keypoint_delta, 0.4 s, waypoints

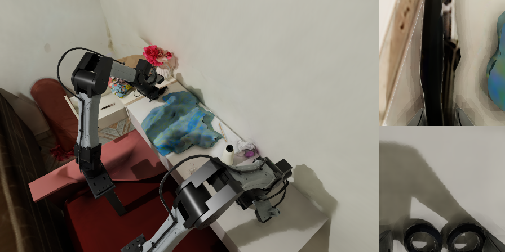R 205 808 325, -9 99 14, -85 0 -53, 63. L -182 808 873, 29 87 40, 81 1 -59, 21. Camera 935, 0 77 64, 100 0 0

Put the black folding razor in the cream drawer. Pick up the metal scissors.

R496505500448500471540499527 L498504498483503507517504482
